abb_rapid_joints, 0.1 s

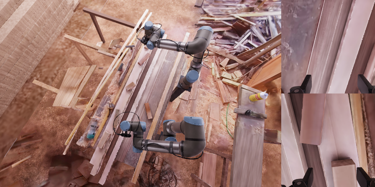R joints -95 -106 -95 -70 88 -84, 566 -538 177, 0 0 -100, 98 -19 0, 73. L joints -70 -82 -125 -64 89 -85, 407 352 149, 0 0 -100, 97 26 0, 76. Camera 295 334 1412, 10 -25 -96, -93 -38 0
T_ROB_R: MoveAbsJ [-95.1,-106.1,-94.9,-70.0,88.5,-84.5], vmax, fine, tool0;
T_ROB_R: g_MoveTo 72.9;
T_ROB_L: MoveAbsJ [-70.0,-81.6,-125.5,-64.1,88.8,-85.1], vmax, fine, tool0;
T_ROB_L: g_MoveTo 76.4;

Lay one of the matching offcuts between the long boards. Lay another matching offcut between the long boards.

T_ROB_R: MoveAbsJ [-90.7,-103.9,-97.9,-69.4,88.7,-77.1], vmax, fine, tool0;
T_ROB_R: g_MoveTo 73.3;
T_ROB_L: MoveAbsJ [-78.0,-78.0,-130.9,-62.0,88.6,-98.7], vmax, fine, tool0;
T_ROB_L: g_MoveTo 75.4;
